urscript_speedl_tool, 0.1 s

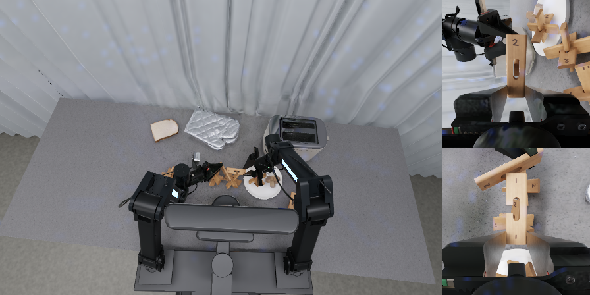R 115 927 281, -62 78 -10, -2 11 99, 27. L 6 908 296, 86 23 46, -20 97 -11, 27. Camera 1054, 1 92 39, 100 -1 0

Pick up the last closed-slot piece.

speedl(in_tool([0.000, 0.000, 0.013, 0.00, -0.03, -0.02]), a=5) # right
rq_move(208) # right
speedl(in_tool([0.001, 0.005, -0.002, 0.00, 0.00, 0.00]), a=5) # left
rq_move(208) # left
